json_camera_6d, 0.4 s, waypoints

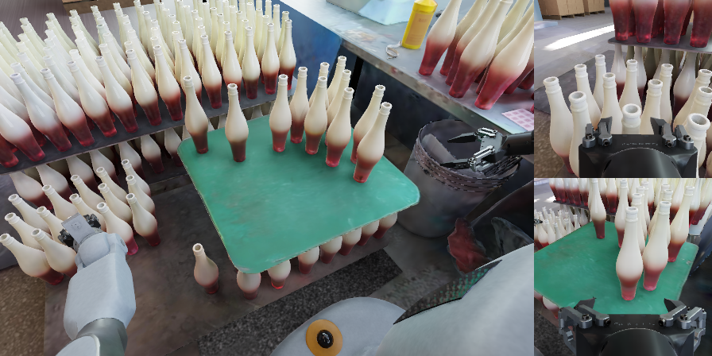R 451 -64 737, -69 7 72, 54 -62 57, 102. L -582 138 874, -69 -13 71, 65 -56 52, 59. Camera 705, 0 -68 -74
{"right": {"position": [0.451, -0.064, 0.737], "rotation": [-0.483, -0.783, -0.392, 0.537, -0.618, 0.574], "gripper": 0.102}, "left": {"position": [-0.582, 0.138, 0.874], "rotation": [-0.331, -0.819, -0.469, 0.646, -0.559, 0.519], "gripper": 0.059}}

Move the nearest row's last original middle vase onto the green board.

{"right": {"position": [0.451, -0.064, 0.737], "rotation": [-0.483, -0.783, -0.392, 0.537, -0.618, 0.574], "gripper": 0.102}, "left": {"position": [-0.562, 0.128, 0.830], "rotation": [-0.334, -0.820, -0.465, 0.645, -0.559, 0.522], "gripper": 0.060}}
